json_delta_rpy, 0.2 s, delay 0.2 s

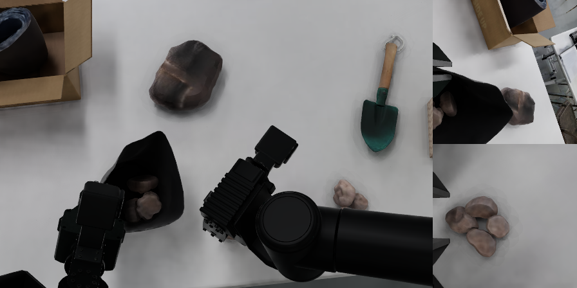R 402 6 57, 1 1 -100, -61 -79 -1, 47. L 435 198 153, 76 1 -65, -19 -95 -23, 9. Camera 217 37 1031, 31 -1 -95, -4 -100 0

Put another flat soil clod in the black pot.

{"right": {"position": {"x": 0.7, "y": 0.0, "z": -5.7}, "grip": 0.45}, "left": {"grip": 0.00}}
